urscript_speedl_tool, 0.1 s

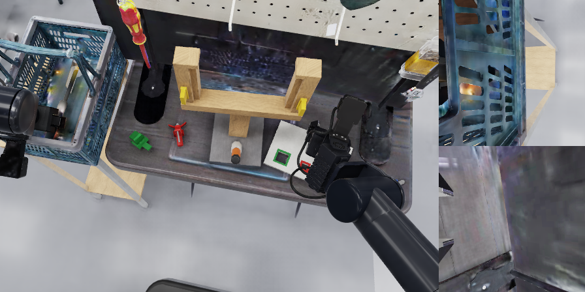R 259 806 320, 27 71 65, 92 1 -39, 49. L -393 806 345, 1 95 30, -98 -4 17, 19. Camera 857, 0 94 33, 100 0 0

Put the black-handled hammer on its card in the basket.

speedl(in_tool([0.000, 0.000, 0.000, 0.00, 0.00, 0.00]), a=5) # right
rq_move(135) # right
speedl(in_tool([0.000, 0.000, 0.000, 0.00, 0.00, 0.00]), a=5) # left
rq_move(235) # left
